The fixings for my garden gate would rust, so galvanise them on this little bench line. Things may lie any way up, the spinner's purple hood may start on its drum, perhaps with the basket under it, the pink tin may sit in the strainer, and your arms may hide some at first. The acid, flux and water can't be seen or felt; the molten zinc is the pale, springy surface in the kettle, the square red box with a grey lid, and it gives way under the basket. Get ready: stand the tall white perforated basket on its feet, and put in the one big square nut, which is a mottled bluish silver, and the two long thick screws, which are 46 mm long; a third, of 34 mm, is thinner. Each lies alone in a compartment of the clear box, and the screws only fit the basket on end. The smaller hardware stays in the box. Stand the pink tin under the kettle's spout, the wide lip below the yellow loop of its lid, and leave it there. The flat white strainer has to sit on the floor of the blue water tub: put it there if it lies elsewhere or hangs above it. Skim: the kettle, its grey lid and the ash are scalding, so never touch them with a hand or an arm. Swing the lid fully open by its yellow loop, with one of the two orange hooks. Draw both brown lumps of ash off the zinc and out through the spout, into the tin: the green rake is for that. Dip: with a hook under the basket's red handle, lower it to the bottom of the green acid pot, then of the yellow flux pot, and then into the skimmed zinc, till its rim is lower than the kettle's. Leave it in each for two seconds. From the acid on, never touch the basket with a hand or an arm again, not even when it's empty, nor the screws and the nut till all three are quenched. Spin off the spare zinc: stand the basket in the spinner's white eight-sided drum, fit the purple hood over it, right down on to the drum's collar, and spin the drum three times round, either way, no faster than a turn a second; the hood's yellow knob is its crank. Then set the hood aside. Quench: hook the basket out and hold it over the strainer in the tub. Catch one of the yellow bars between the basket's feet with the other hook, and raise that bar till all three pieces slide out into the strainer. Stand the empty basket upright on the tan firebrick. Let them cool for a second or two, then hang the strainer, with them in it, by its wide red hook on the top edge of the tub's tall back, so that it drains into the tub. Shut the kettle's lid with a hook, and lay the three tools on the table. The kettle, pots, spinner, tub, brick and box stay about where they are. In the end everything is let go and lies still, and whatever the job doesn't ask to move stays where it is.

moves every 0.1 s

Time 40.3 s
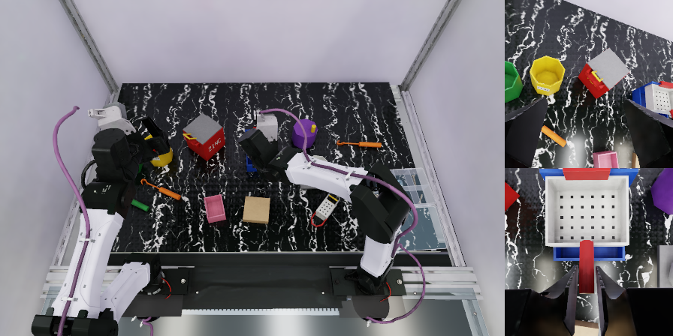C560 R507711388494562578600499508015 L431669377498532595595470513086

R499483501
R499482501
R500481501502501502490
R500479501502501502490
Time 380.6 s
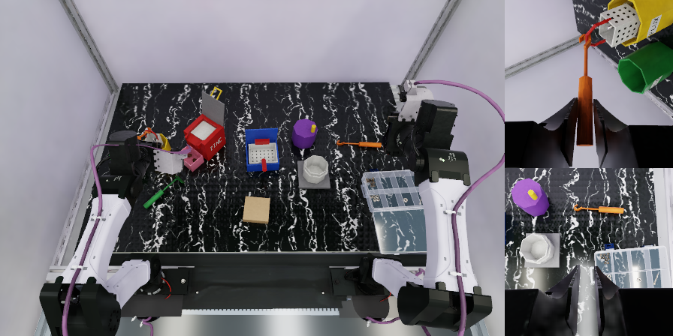C560 R586668373499558581600500501011 L417685382495554584491583446016

L503467502498501501490
L507466502498503501490
L513463505500504500490
L517459508502505500490
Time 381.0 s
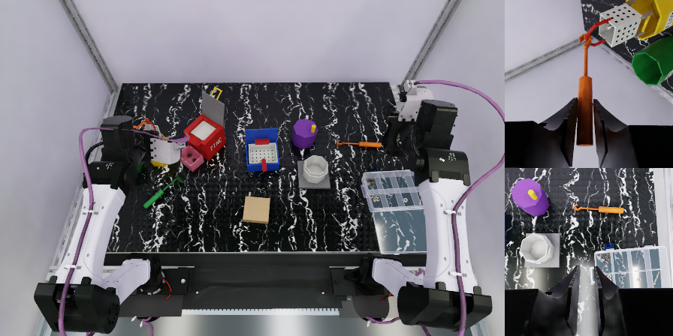C560 R586668373499558581600500501011 L419672383497556583490583444016

L526461513504507500490
L532464515505508500490
L538472517505510500490
L540478518505511499490
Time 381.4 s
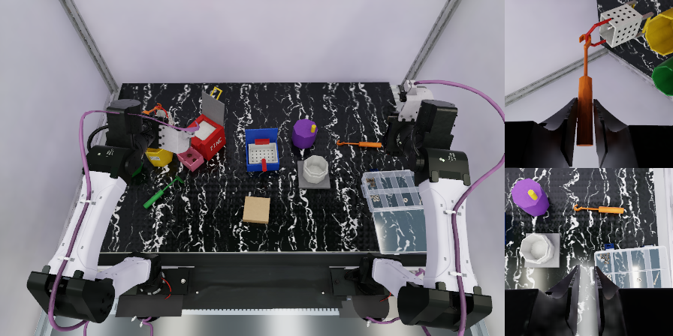C560 R586668373499558581600500501011 L429662387506553584484584448016

L531483515505508499490
L531486517507509499490
L535486519510510499490
L531484519510509498490
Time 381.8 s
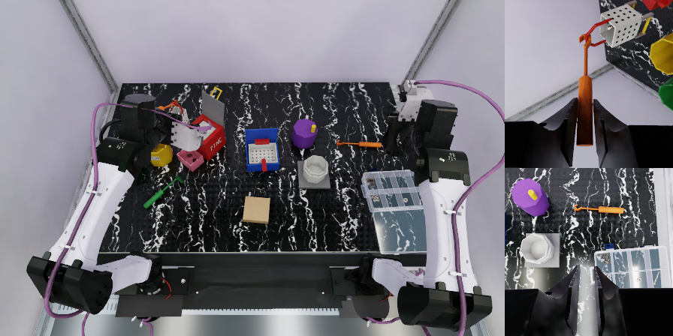C560 R586668373499558581600500501011 L439662391514553584480584450016

L532492519510510498490
L528500517509509499490
L525502515508508499490
L523511512506508500490
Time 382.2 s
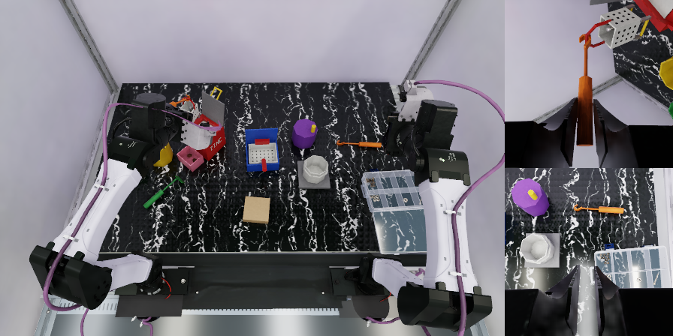C560 R586668373499558581600500501011 L445663394519550585478586454016

L518515510504507500490
L515515508503507501490
L513510506504506501490
L511507506504505501490
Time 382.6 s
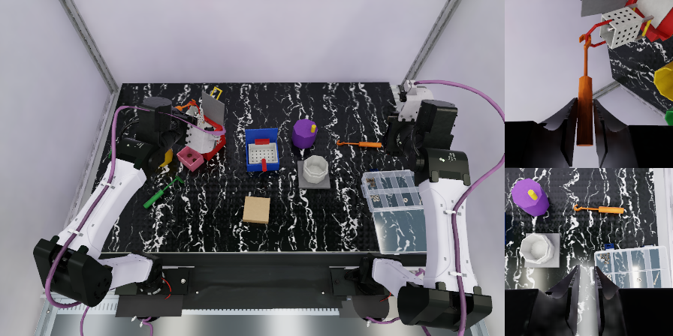C560 R586668373499558581600500501011 L447668395521551583477585453016

L511507505504505500490
L509508504503505500490
L508508504503504501490
L508508504503504501490
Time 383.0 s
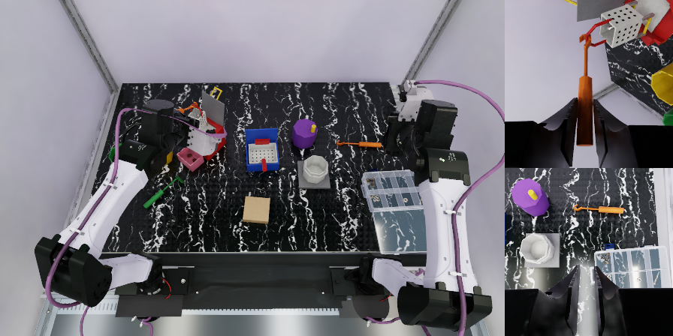C560 R586668373499558581600500501011 L448670395521552583476585453016

L507506504504504500490
L506504504504503500490
L504501504504503500490
L504499504504503500490
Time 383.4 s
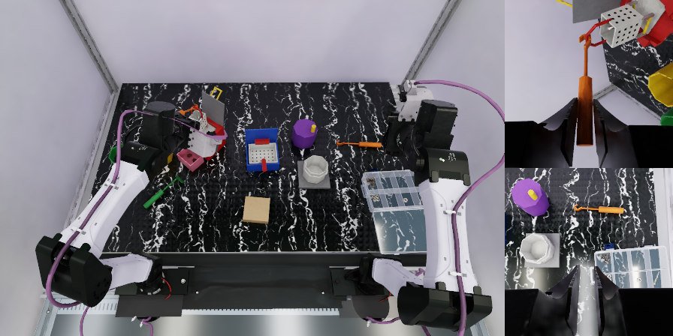C560 R586668373499558581600500501011 L448672395521552582476585452016

L504498504504503500490
L505498503504503500490
L505498503504503500490
L505498503504503500490
L505498504504503500490
L505498503504503500490
L504498502504502500490
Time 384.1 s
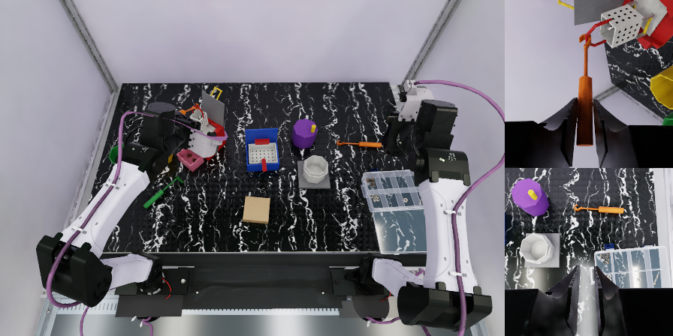C560 R586668373499558581600500501011 L449672396522551583476585454016

L502497502503501500490
L501496501
L501495500
L500496499
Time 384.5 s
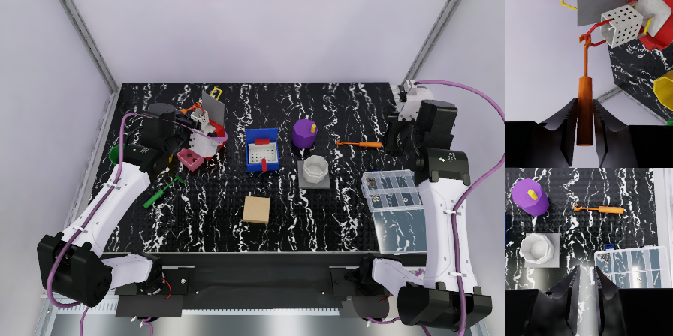C560 R586668373499558581600500501011 L449672396523549584475586456016

L500497499
L500498499
L500498499
L500498499
L500498499
L500498499
L499498499
L499498499
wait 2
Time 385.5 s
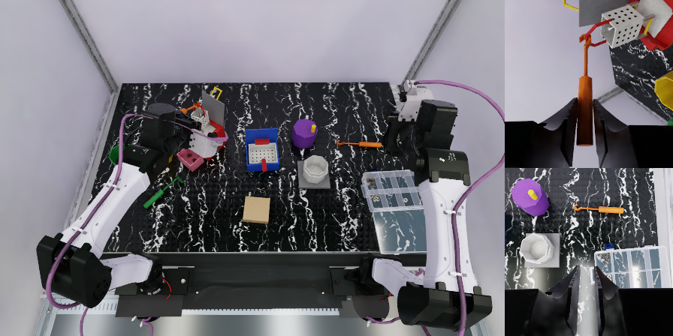C560 R586668373499558581600500501011 L449672396523549584475587457016

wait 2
L500502501
L501503501499500501490
L502505502498501501490
L504506502
L504507504
L505507505
L504509506497501501490
L504510507497500501490
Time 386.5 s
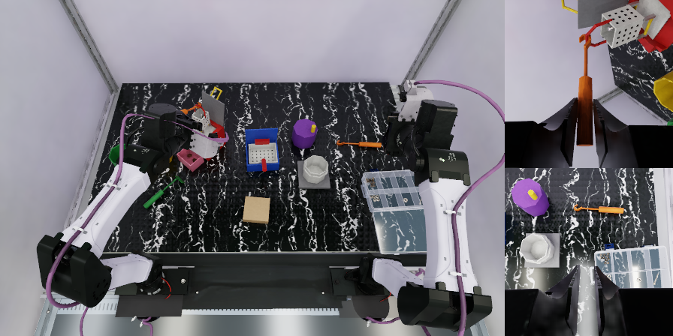C560 R586668373499558581600500501011 L450673396524550583474586456016

L503510507497500501490
L503508506
L502506505
L501505504
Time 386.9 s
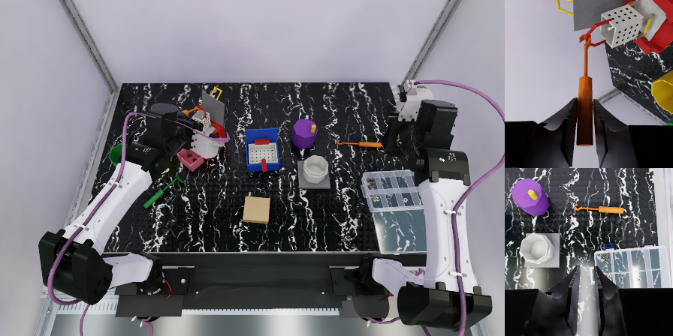C560 R586668373499558581600500501011 L450674396524551583474585455016

L501505504
L501505504
L501505504
L501505504
L501505504
L501503503
hold
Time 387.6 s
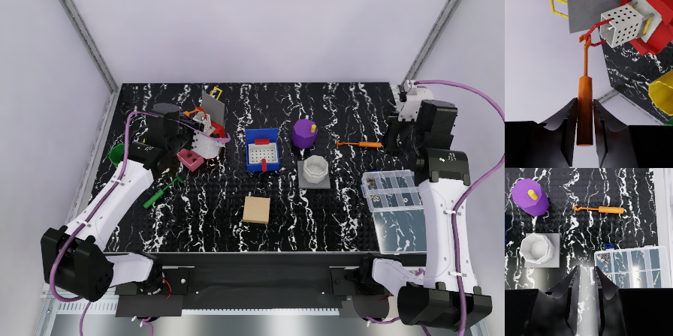C560 R586668373499558581600500501011 L450676397523553582473584453016

L500497501
L500497501
L500497501
L500497501
L500497501
L500498501
L500498501
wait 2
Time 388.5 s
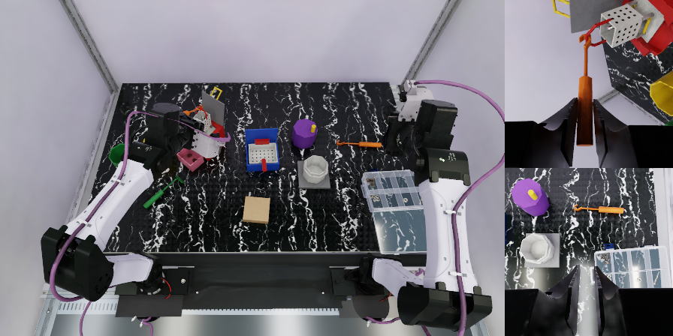C560 R586668373499558581600500501011 L451675397523552582474585454016

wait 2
L500504499
L500509499
L500512500
L500517500
L500526499499500500490
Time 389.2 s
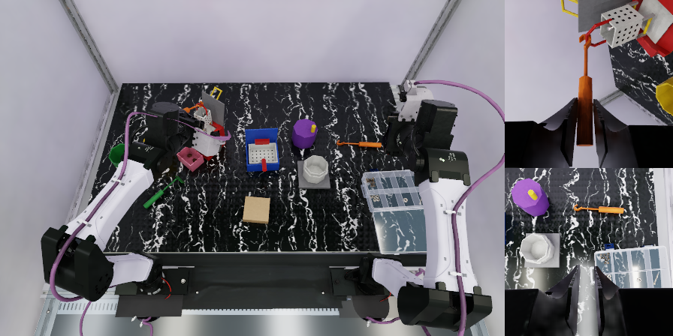C560 R586668373499558581600500501011 L451674399524549584475587457016

L500535498
L500541497
L499544495496500502490
L498546494494500502490
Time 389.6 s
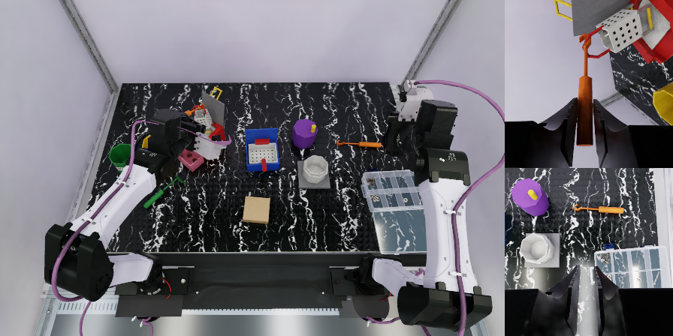C560 R586668373499558581600500501011 L451679399524546585476588459016

L498546494493500503490
L498541494493500503490
L498539493493500503490
L497538492492500503490
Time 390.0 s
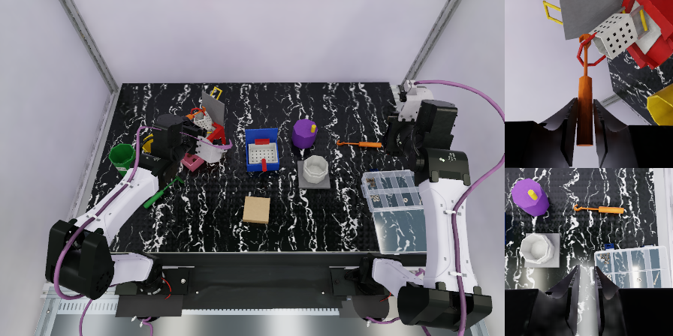C560 R586668373499558581600500501011 L451683400525545586476589460016

L496541490491500503490
L496540490490500503490
L496542489490500504490
L497544489489500504490
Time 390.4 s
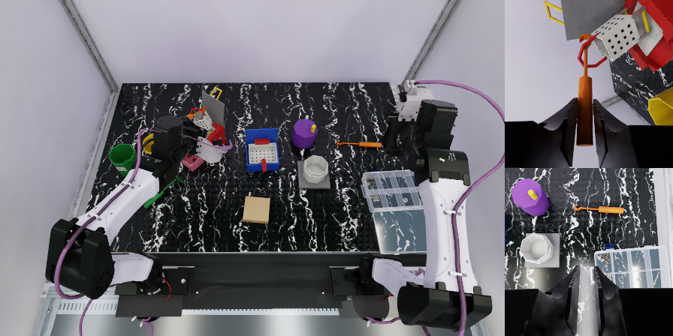C560 R586668373499558581600500501011 L452683400525543587477589462016

L497545488489500504490
L496545488488500504490
L496542488488500504490
L496540488488500504490
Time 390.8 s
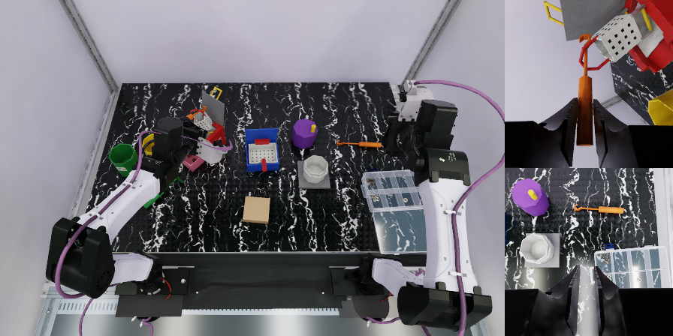C560 R586668373499558581600500501011 L452684401525542587477590463016

L496540487488500504490
L495540487488500504490
L495540487488500504490
L496540487488500504490
L496540487488500504490
L496539487488500505490
L496537487487500505490
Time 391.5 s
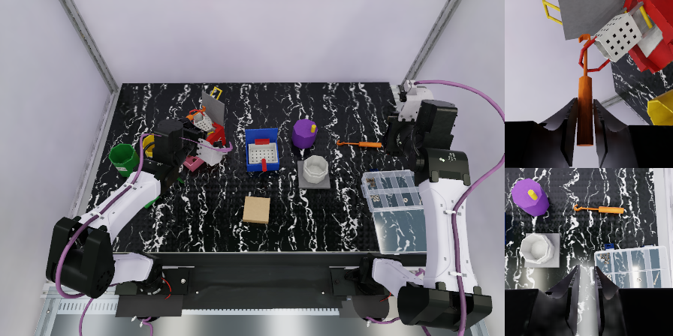C560 R586668373499558581600500501011 L451685401524541588477590464016

L497535488487501504490
L498533488487501504490
L499532488487501504490
L499530489487501504490
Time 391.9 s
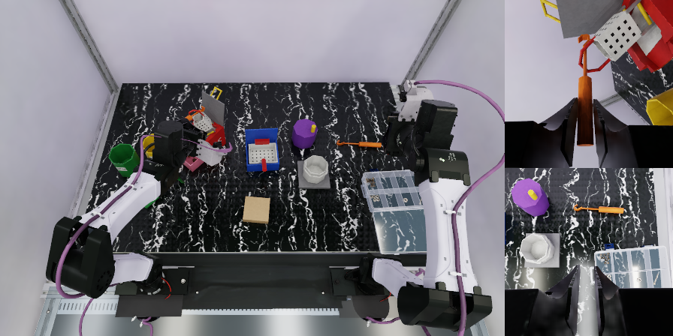C560 R586668373499558581600500501011 L451686400523541588477590464016

L499530489487502504490
L499528489488502503490
L499526490488502503490
L499523492488501503490
L499519493489502503490
L499517494489502502490
L498516496488502502490
L500513497489502502490
L502510498490503502490
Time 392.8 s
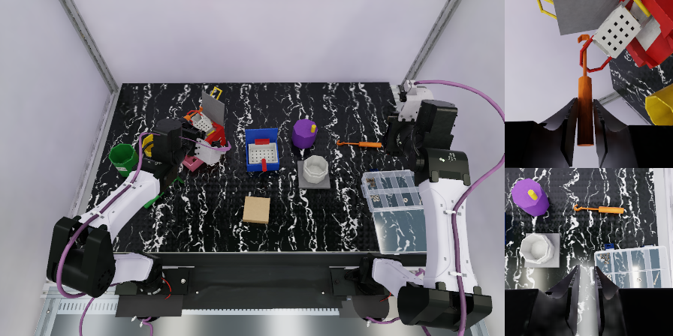C560 R586668373499558581600500501011 L449686401522543588477590462016

L504508498491503502490
L503505499492503502490
L504503499493503501490
L503501500494503501490
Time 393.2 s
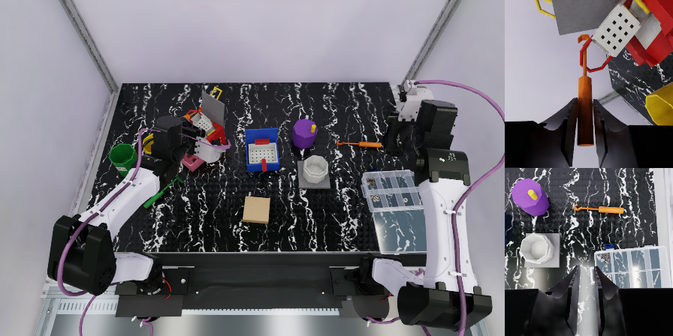C560 R586668373499558581600500501011 L449685401522545587476588460016

L504499500495503500490
L504497501495504500490
L504495501496504500490
L505493502496504500490
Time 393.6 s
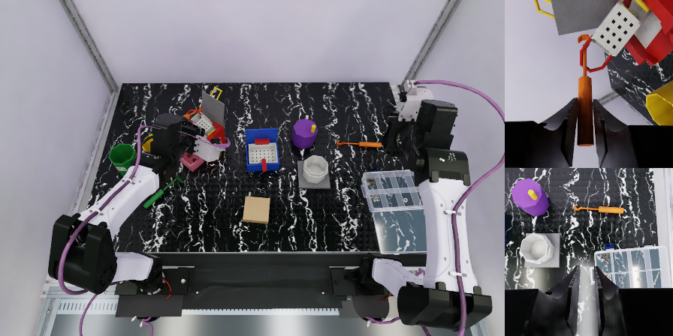C560 R586668373499558581600500501011 L449685402522547586475588459016

L505493501495503500490
L506492500495503500490
L505492499494503501490
L504492498493502501490
